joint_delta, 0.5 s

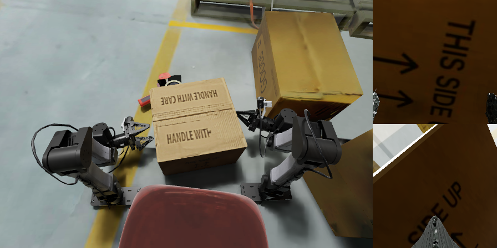R joints -13 96 18 71 -75 29, 304 -214 146, 48 88 -5, 70 -42 -58, 0. L joints 7 95 9 67 79 -79, 239 171 120, 30 -95 -5, 15 0 99, 94. Camera -120 11 881, 46 0 -89, -3 -100 -1

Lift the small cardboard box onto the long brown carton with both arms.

R499502500512494497500 L500488505458504513500
